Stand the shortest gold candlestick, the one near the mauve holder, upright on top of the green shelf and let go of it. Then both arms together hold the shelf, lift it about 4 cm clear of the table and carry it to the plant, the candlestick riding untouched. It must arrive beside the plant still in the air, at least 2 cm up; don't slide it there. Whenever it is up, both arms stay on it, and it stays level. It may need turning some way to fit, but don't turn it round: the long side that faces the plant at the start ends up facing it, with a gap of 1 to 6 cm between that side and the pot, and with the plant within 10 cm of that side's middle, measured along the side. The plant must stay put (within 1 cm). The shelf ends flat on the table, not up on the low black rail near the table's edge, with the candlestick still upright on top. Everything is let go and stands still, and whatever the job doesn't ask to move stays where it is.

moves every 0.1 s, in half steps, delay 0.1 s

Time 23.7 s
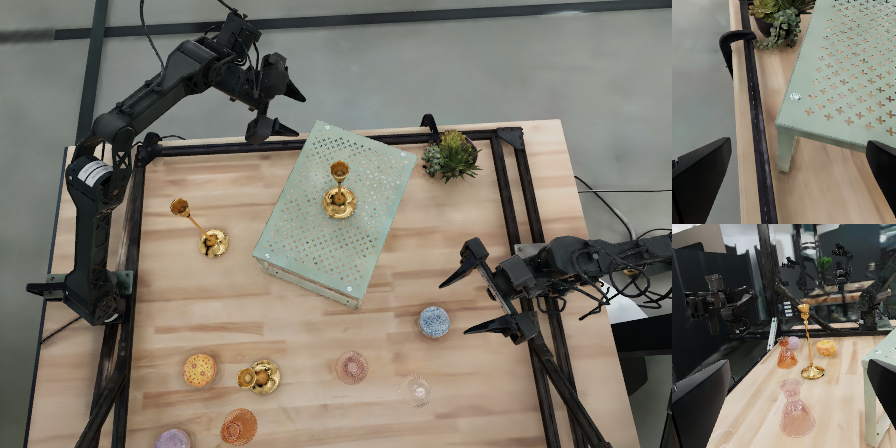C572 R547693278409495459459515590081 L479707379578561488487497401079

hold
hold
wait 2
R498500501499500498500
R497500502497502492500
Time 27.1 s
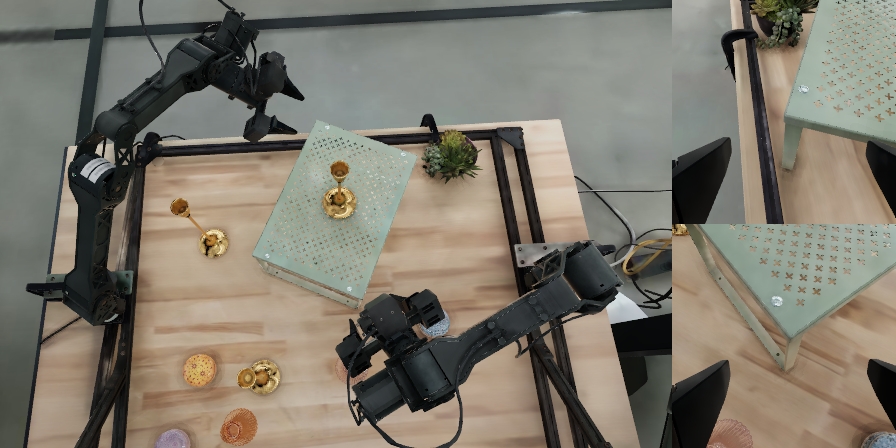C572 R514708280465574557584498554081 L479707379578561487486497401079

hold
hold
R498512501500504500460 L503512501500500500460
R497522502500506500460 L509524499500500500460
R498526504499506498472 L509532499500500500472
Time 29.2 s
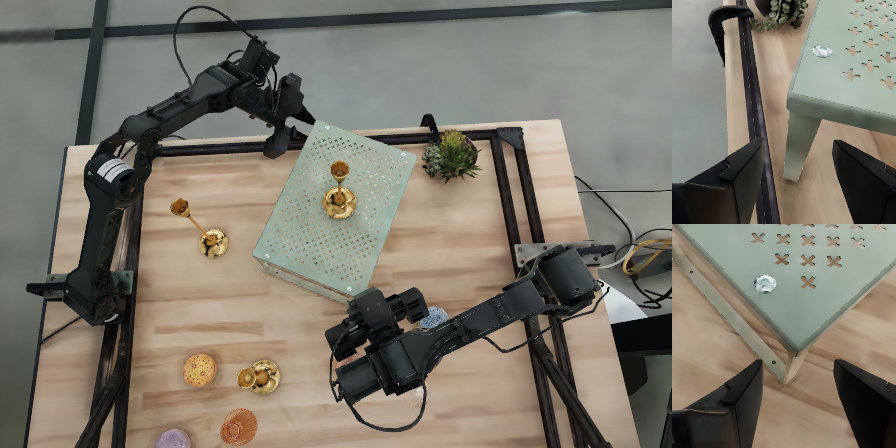C572 R511722285472575560589497545041 L486723378578561487486497401040

R496506505 L506508501
R499506506 L508508497
R499506506 L506506498
R497506507 L506506498
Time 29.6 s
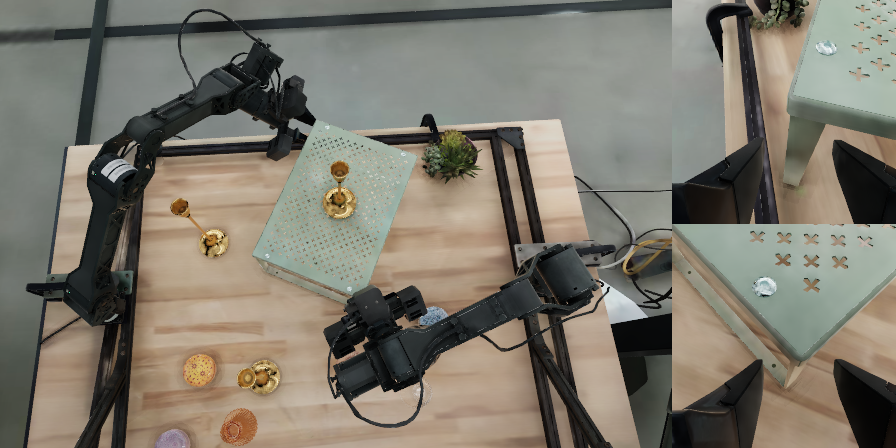C572 R510724286472575560589497545041 L488724378578561487486497401040

R497506507 L506508498
R499508506 L507508500
R498508504 L507508500
R499506506 L507506500
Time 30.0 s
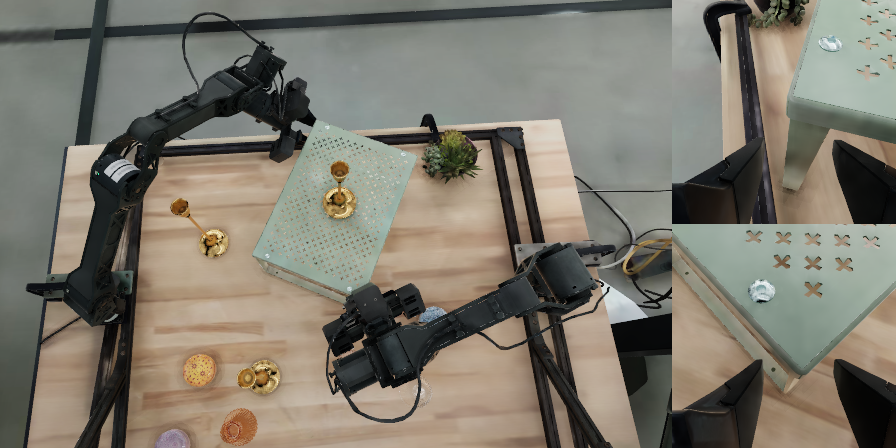C572 R510725288472575560589497545041 L489726377578561487486497401040

R499506506 L506506498
R499504503 L503504498
hold
hold
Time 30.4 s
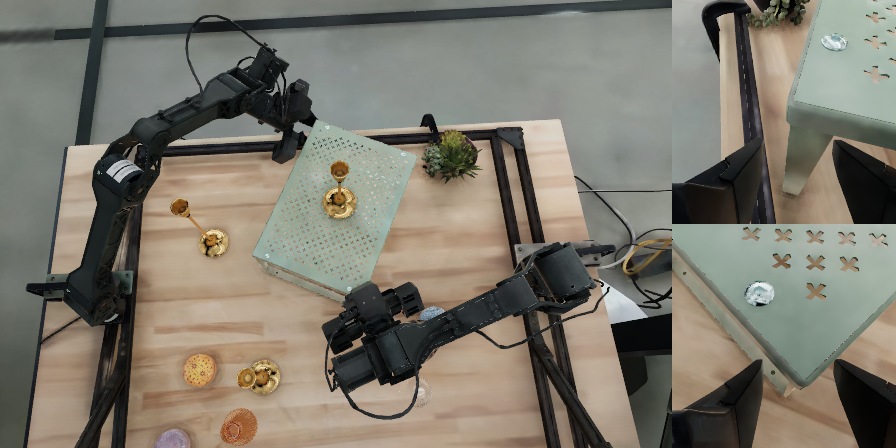C572 R510726288472575560589497545041 L490727377578561487486497401040

hold
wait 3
R500500500500502500460 L502500499500498500460
R500500500498502501460 L500498500500498500460
R500500500500500500473 L500498500500500500473
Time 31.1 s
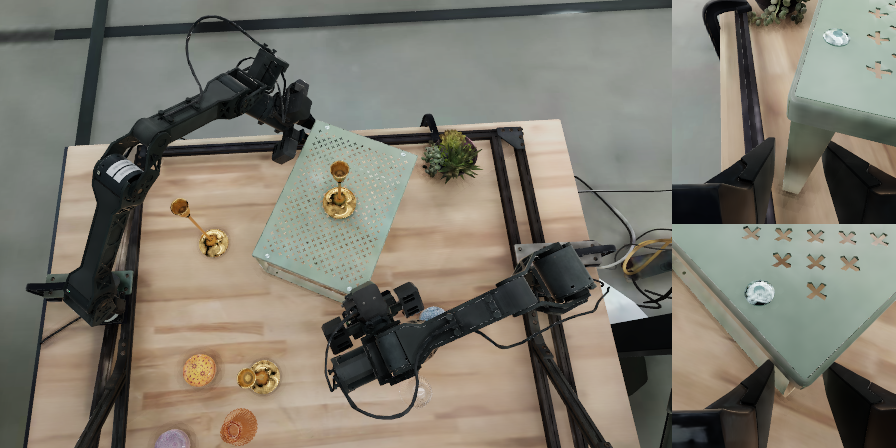C572 R510726288472575560589497545013 L490727377578561488487497401016

R500500500500500500487 L502498499500502500484
R500500500500500500487 L500498500500500500484
R500500500500500500487 L500498500500500500484
L500500500
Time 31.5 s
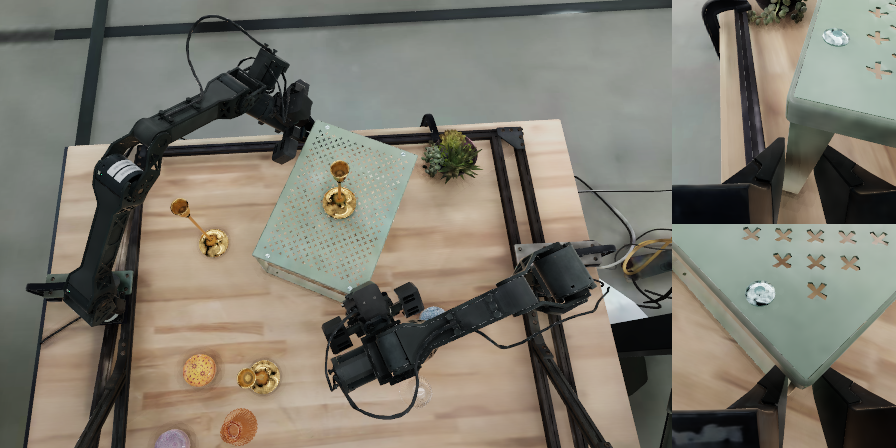C572 R510726288472575560589498545013 L490727377578561488487497401016

hold
hold
hold
R500488500 L500486500
R500478500 L500476500
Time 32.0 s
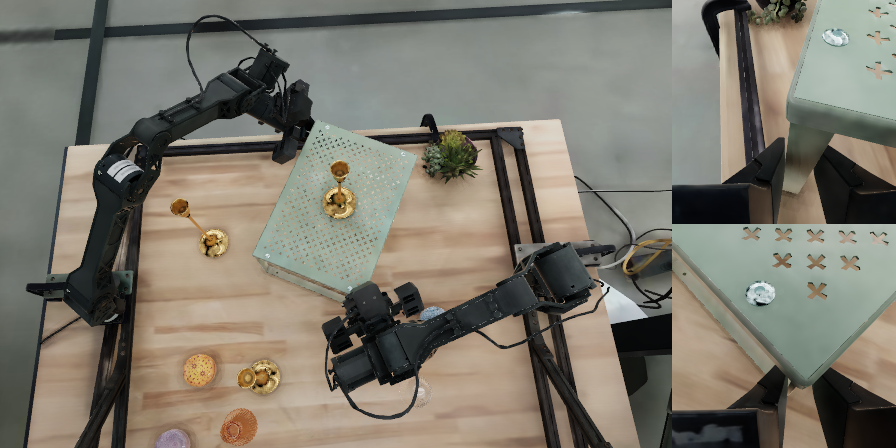C572 R509726288472575560590498545013 L490727377578562487486497401016

R500464500 L500464500
R501452502 L501452497
R500452500 L501452497
R500460500 L500460500
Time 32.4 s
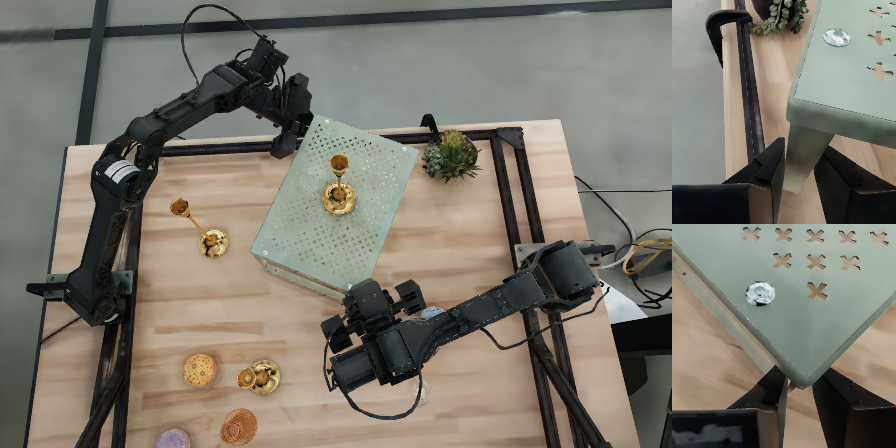C572 R509718288472575560590498545013 L490719377578562487487497401016

R500478500 L500478500
R500492500 L500492500
hold
hold
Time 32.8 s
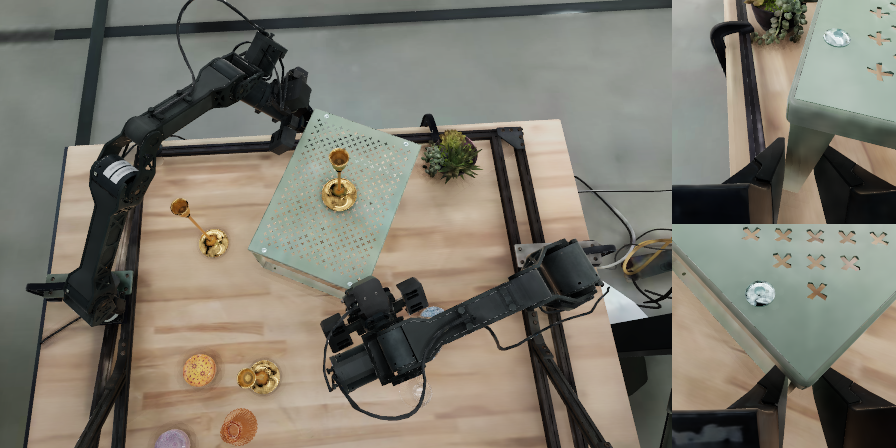C572 R509715288473575560590497544013 L490717377578562487487497401016

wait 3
R511500502500494500490 L495500496500494500490
R524500504500490500490 L491498494502490499490
R528500503500488500490 L490502492500488500490
R517498501500492500490 L494500494500492500490
R518500503500492500490 L492500495500492500490
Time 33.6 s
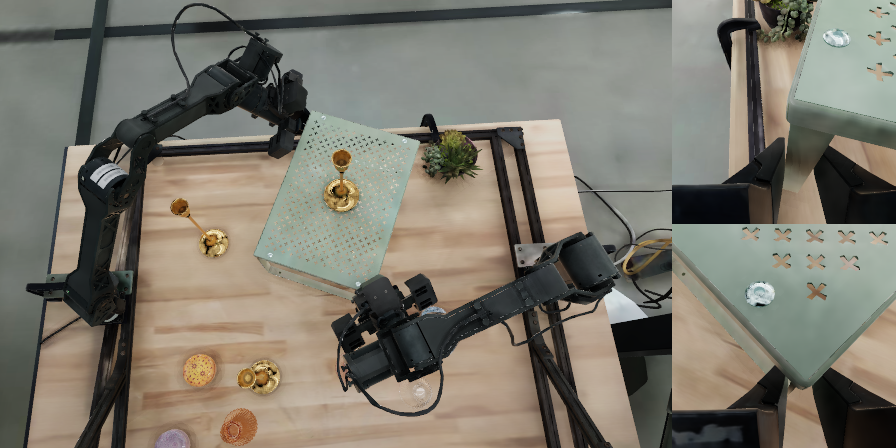C572 R514715289469575558586497550013 L488717376578562493494497400016

R524500504500488500490 L493500493500488500490
R528500503500486500490 L490500492500486500490
R518500503500492500490 L495500496502492499490
R517500504498492501490 L496500493500492500490
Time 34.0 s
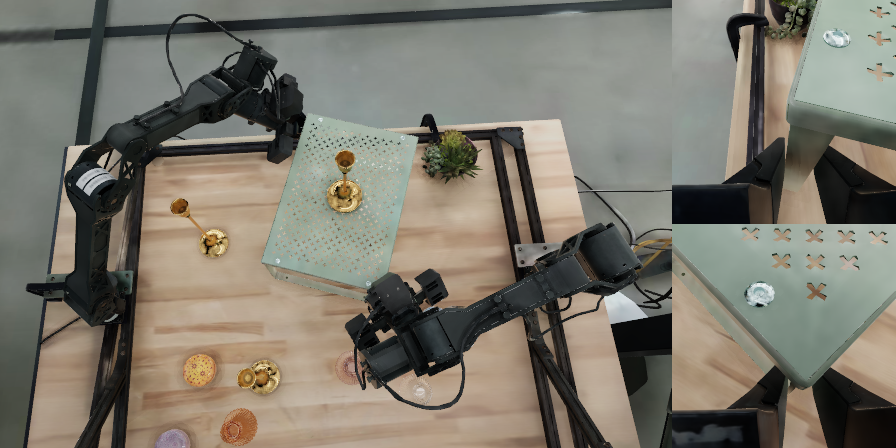C572 R518715290465576555583497556013 L486717375578562499501497400016

R522498505500490500490 L495498492500490500490
R528500506500488500490 L492500491500488500490
R519500504500490500490 L495500496502492499490
R519500504500490500490 L497500495502492499490
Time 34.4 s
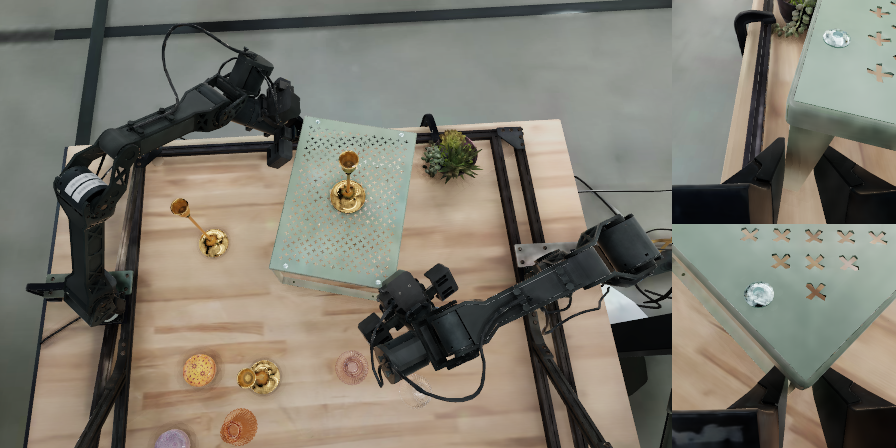C572 R523715291461576552578497562013 L485717373578562504508497400016

R522500505500490500490 L496498493500490500490
R526500507500488500490 L495500492500486500490
R520500506498492501490 L494500494500490500490
R520500506498492501490 L496500493500492500490
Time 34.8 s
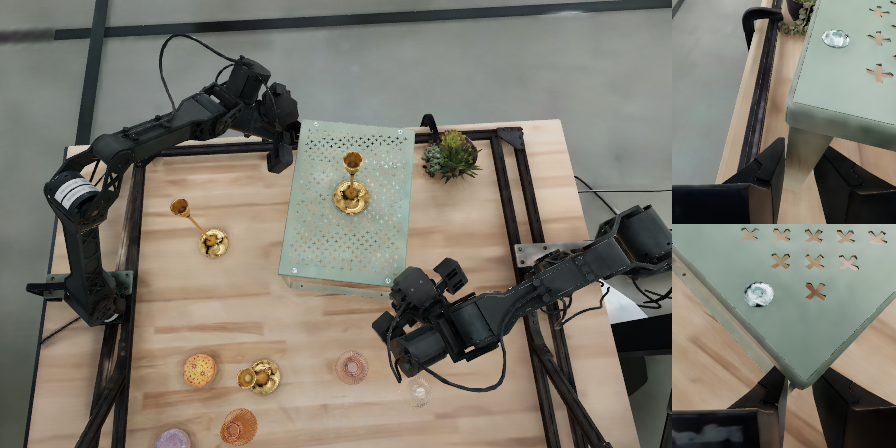C572 R528715292458576549574497567013 L484717372578562510515497401016

R523500507500490500490 L497498492502490499490
R527500509500488500490 L497500492502488499490
R521500508501490502490 L498498494500490500490
R521500508501490502490 L498498494500490500490
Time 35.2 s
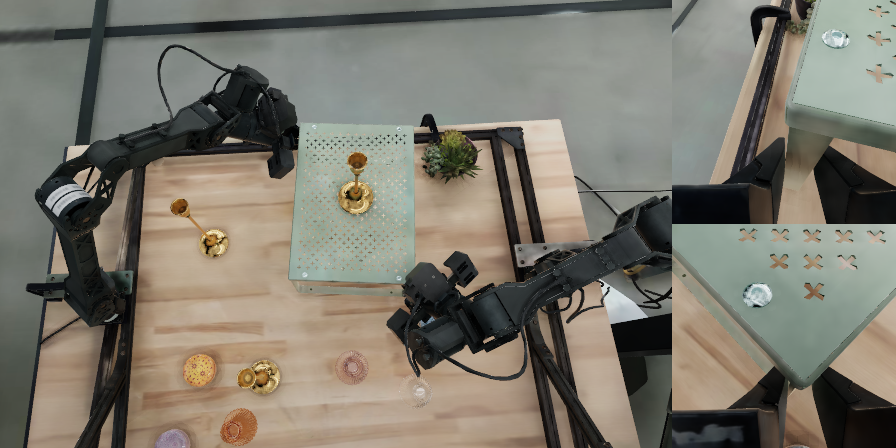C572 R533715294454576546569498572013 L483717370577562515521498402016

R523498507498490501490 L500498493502490499490
R525498510498490501490 L500498493502490499490
R523500509500490500490 L500500493500490500490
R523500509500490500490 L498498494500490500490
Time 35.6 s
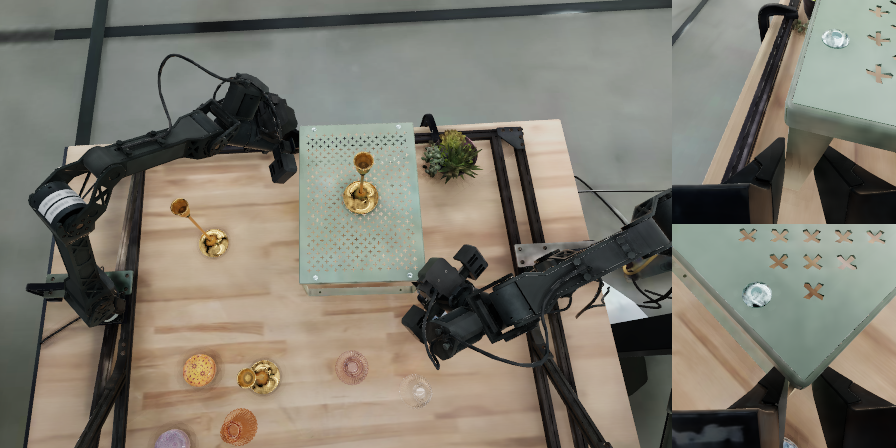C572 R537715295451576543565498576013 L483717368576562520527498404016

R524498508500490500490 L502498492500490500490
R526500512500490500490 L502500492500490500490
R524500511500490500490 L503498493503490501490
R525500510500490500490 L503500493503490501490
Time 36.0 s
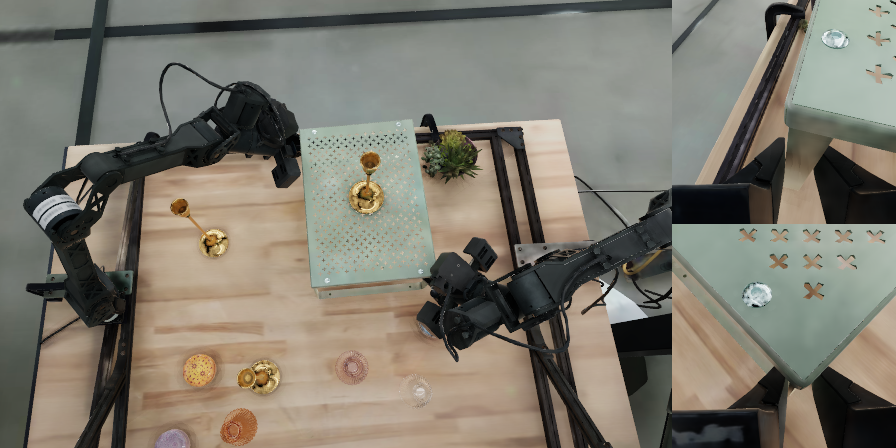C572 R542715298448576539559498581013 L483717366574563526534498406016

R526500512498490501490 L503500493500490500490
R526500512498490501490 L503500493500490500490
R525500513500490500490 L503498493502490499490
R514498508501494502490 L502496496502492499490
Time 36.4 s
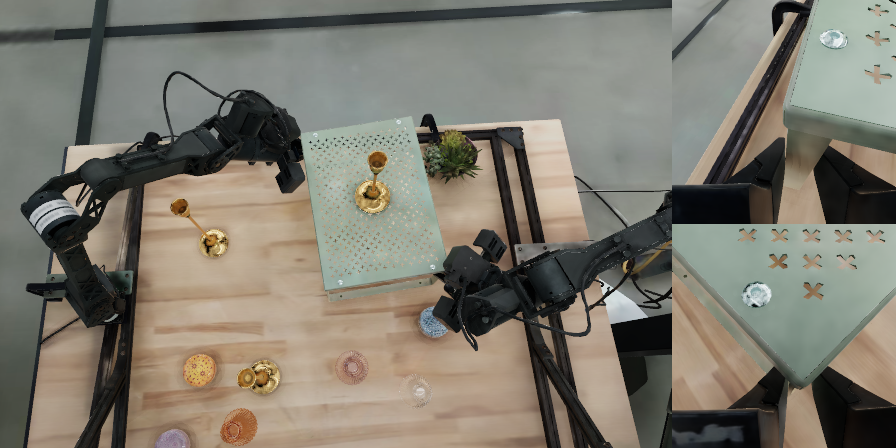C572 R547715300446576536553498584013 L484717365572563530540498408016

R516498506501494502490 L502498496500492500490
R521500510500492500490 L506498494500492500490
R525500513498490501490 L506498494502490499490
R525498513498490501490 L506500494502490499490
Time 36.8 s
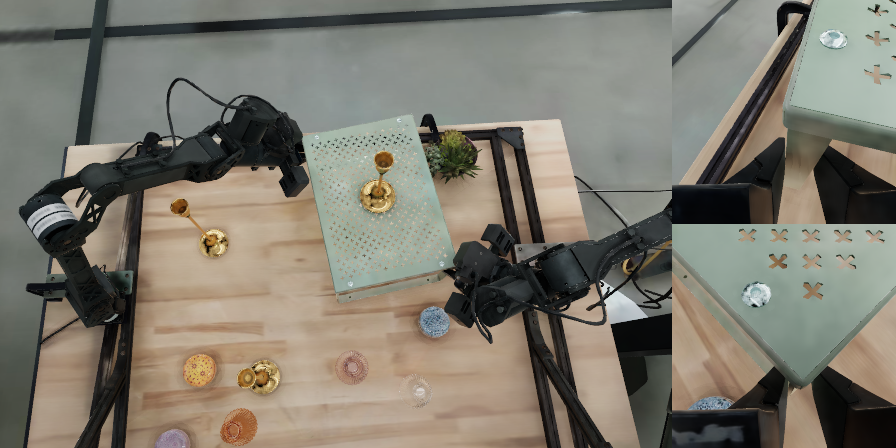C572 R552715302444576533548498588013 L484717363570563534545498411016

R517500508500492500490 L502496496502494499490
R515498509500494500490 L502496496500494500490
R521498510500492500490 L506498494500492500490
R525498513498490501490 L508498495502490499490
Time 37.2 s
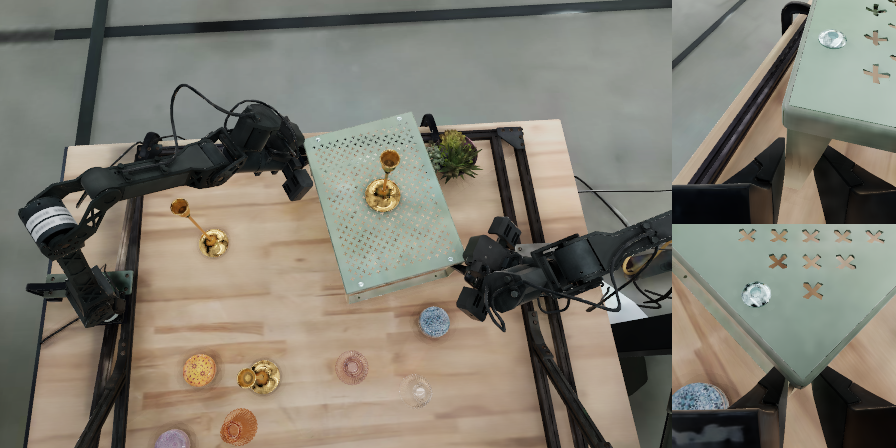C572 R556715304442576529544499590013 L485717361568563537549498413016

R526500514500490500490 L507500493502488499490
R518500510500492500490 L505498497503492501490
R517500508498492501490 L505498497501492502490
R519502511498492501490 L507498496500492500490
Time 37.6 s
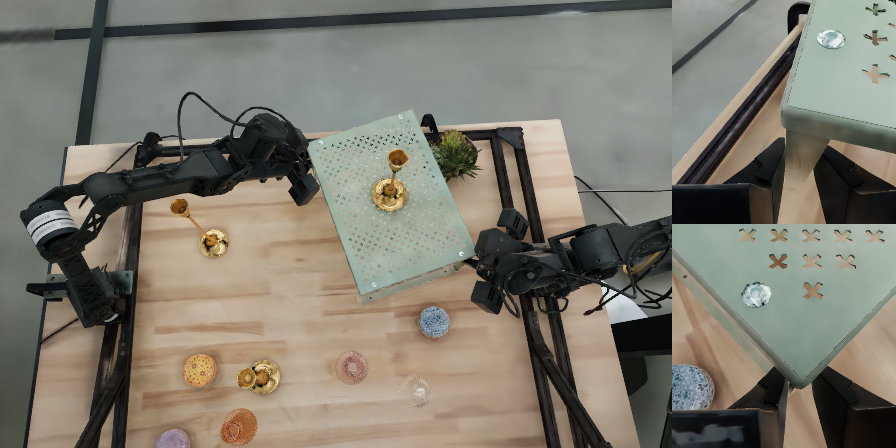C572 R560715307441576526539499592013 L486717360565563542554499416016

R523502514500492500490 L507500493502490499490
R523502514500492500490 L507502493502490499490
R518500510500492500490 L507500496502492499490
R512508504 L505508497
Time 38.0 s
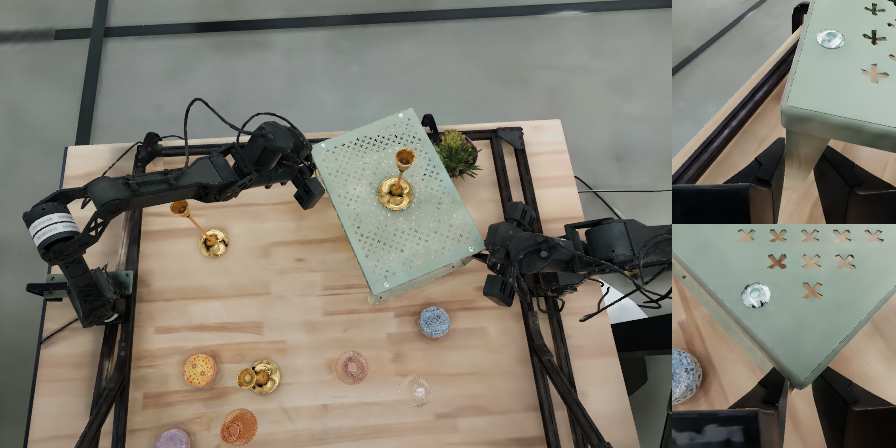C572 R565715310439576523533498594013 L488718358563563546559499419016

R507514503 L503512501500496500490
R505514504498496501490 L503514501
R503514501 L499512503
R499514498 L499512503
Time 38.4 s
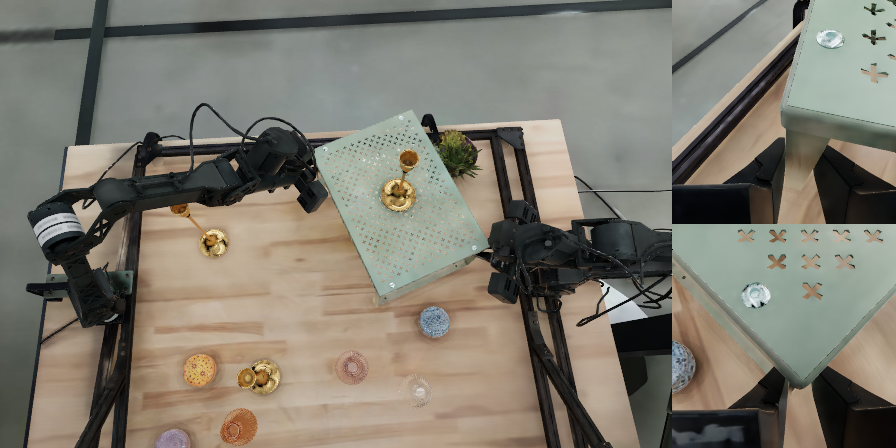C572 R566718310438576521531499595013 L488721357562563546560499420016

R499514498 L499514503
R500510500 L499514503
R499508498 L499512503
R499510498 L499510503
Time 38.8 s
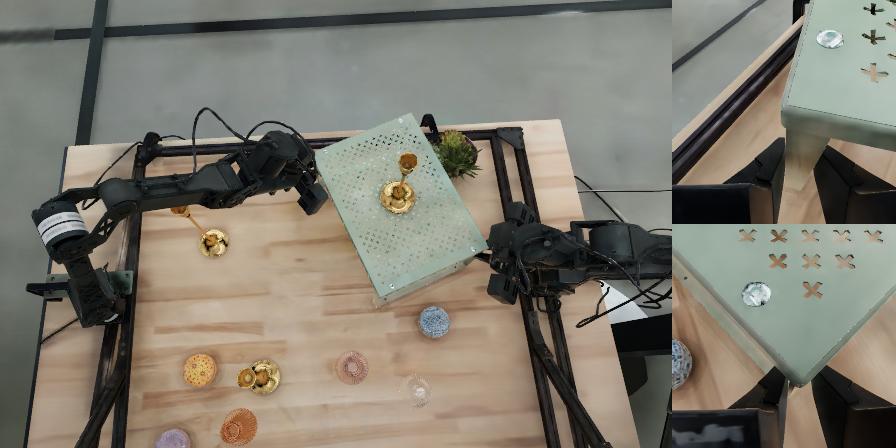C572 R566720310438576521531499595013 L489723357562563546560499420016

R497508499 L500510504
R498508501 L500508504
R497506499 L498510504
R499506498 L499508503
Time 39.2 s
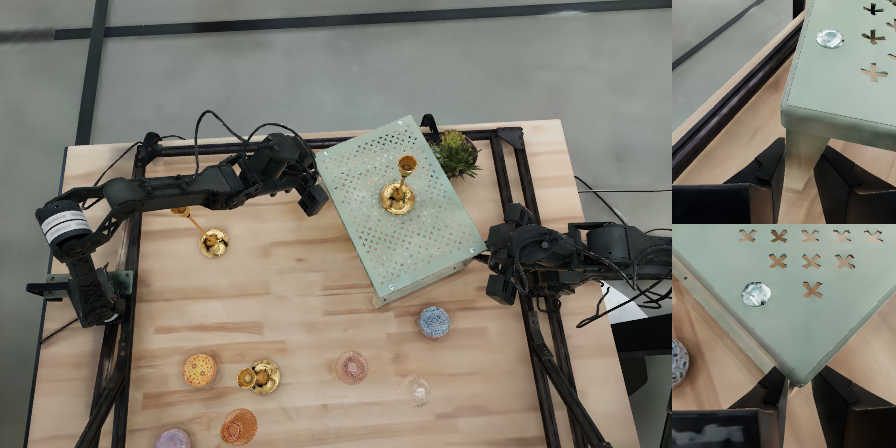C572 R566722310438576521531499595013 L489725357562563546560499420016

R499508498 L499508503
R499508498 L499508503
R497508499 L498508504
R497506499 L499508506
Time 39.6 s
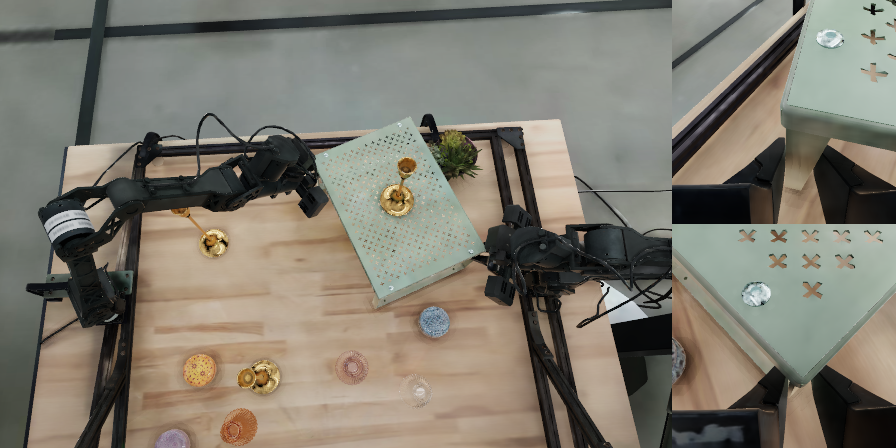C572 R566724310438575521531499595013 L488727357562563546560499420016

R499506498 L499508506
R499504498 L499506503
L498506501
L498504501
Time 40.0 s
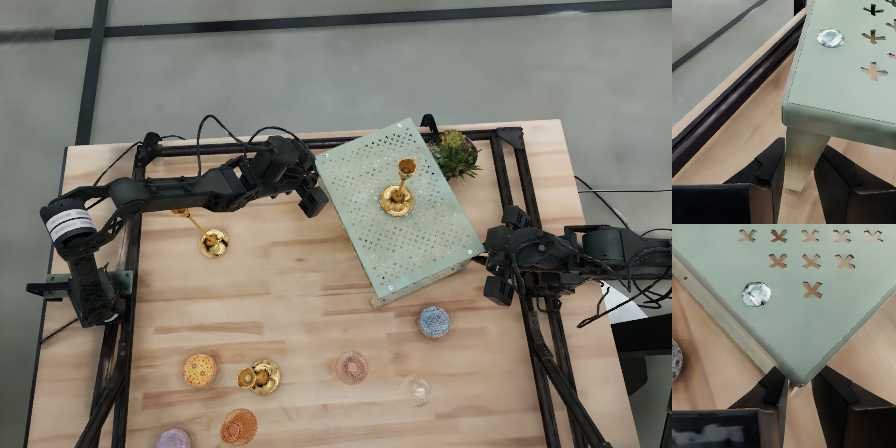C572 R566725310438575521532499595013 L489727358563562547560499420016

L498504501
L498504501
L498504501
L498504501
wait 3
R500500500500500500540 L500502500500500500540
R500500500500500500540 L500502500500500500540
R500498500500500500540 L498498501500500500540
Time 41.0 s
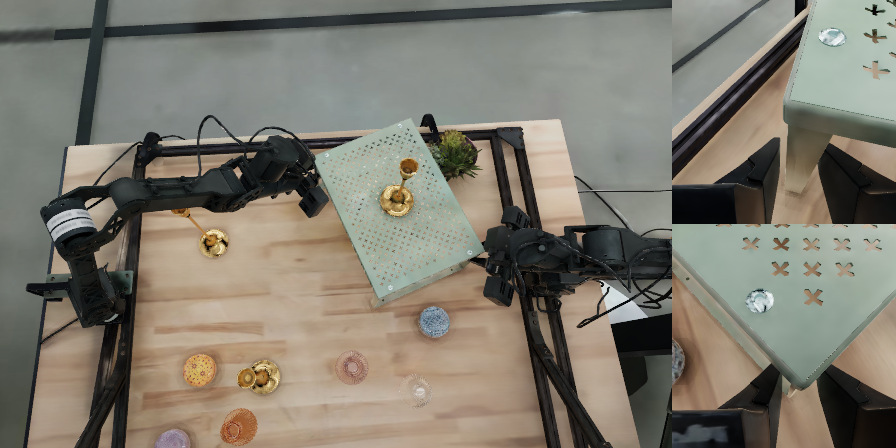C572 R566725310437575520531501595039 L488728358563562547560499420041

R501498502502502499540 L502496499500500500539
R504484500500502500527 L491488489500500500525
R511474498500500500514 L482476483500500500512
R520448494 L465456470
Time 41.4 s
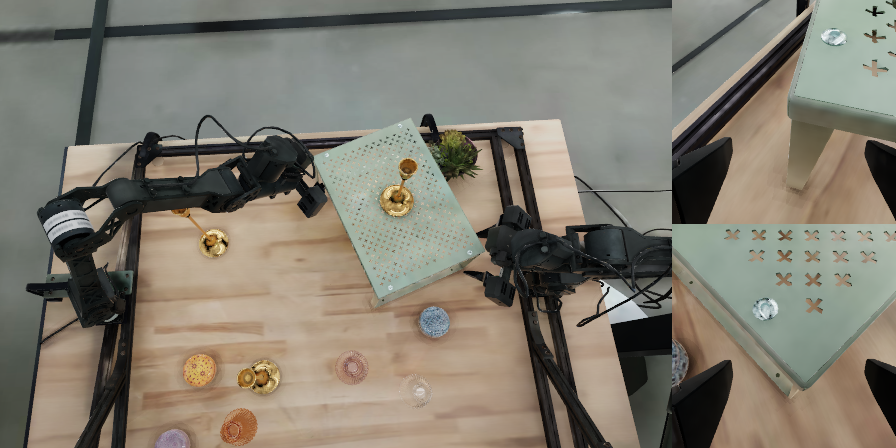C572 R567722310437574521532500595079 L487725357562562547561500421079

R526428493 L452440462
R526424493 L449440461
R525432494 L456446464
R514464496 L474468478
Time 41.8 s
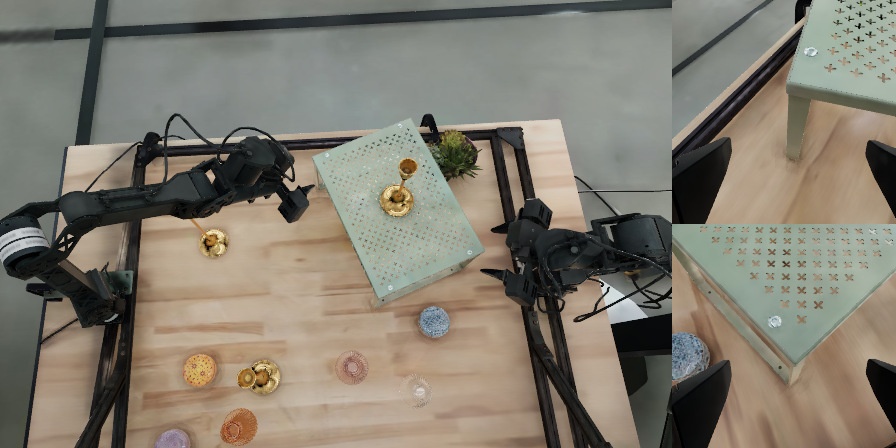C572 R571707308436574520530500595079 L477714350562562547561500421079

R504490500 L491490494
L501500497
hold
hold
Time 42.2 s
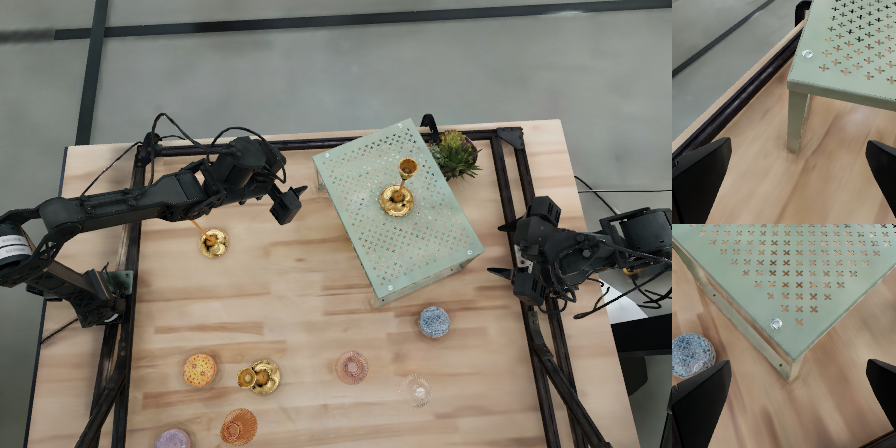C572 R572706308436574520531501595079 L476712349562562547561500421079

hold
hold
hold
hold
